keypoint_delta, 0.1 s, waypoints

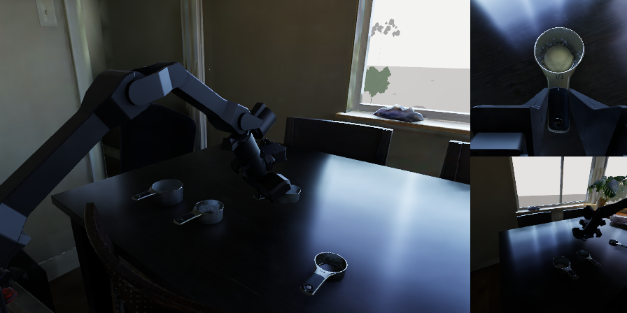R 84 346 723, 40 86 30, 47 9 -88, 21. Camera 405, 0 32 95, 100 0 0

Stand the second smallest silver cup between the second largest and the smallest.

R501502479500501493493499512
